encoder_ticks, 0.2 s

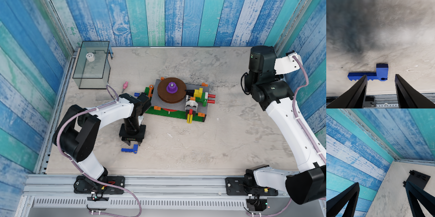R joints 16 70 71 -25 50 63, 365 -333 358, 78 -57 -26, -57 -47 -68, 68. L joints -33 95 55 -62 7 -27, 172 173 34, -24 1 -97, -7 -100 1, 40. Camera -177 29 949, 49 2 -87, 2 -100 -2
2228,2847,2861,1766,2613,2764,68,1676,3126,2670,1340,2123,1743,40

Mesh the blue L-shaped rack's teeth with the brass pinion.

2228,2847,2861,1766,2613,2764,68,1671,3146,2652,1386,2123,1738,39
